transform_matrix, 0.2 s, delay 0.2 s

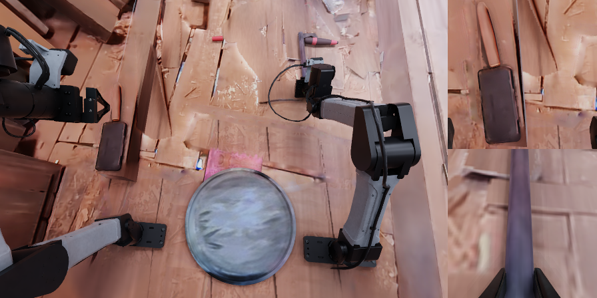R 597 -244 14, 82 -3 -57, 3 -99 10, 20. L 275 354 311, 46 0 -89, -1 -100 0, 98. Camera 52 8 714, 33 6 -94, 8 -100 -3
right matrix: 0.572 0.031 0.820 0.597 0.100 -0.994 -0.032 -0.244 0.814 0.101 -0.572 0.014; gripper: 0.020
left matrix: 0.886 -0.015 0.463 0.275 -0.015 -1.000 -0.004 0.354 0.463 -0.003 -0.886 0.311; gripper: 0.098

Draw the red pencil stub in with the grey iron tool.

right matrix: 0.546 0.045 0.837 0.539 0.098 -0.995 -0.010 -0.256 0.832 0.088 -0.548 0.033; gripper: 0.013
left matrix: 0.886 -0.015 0.464 0.275 -0.015 -1.000 -0.004 0.354 0.464 -0.004 -0.886 0.311
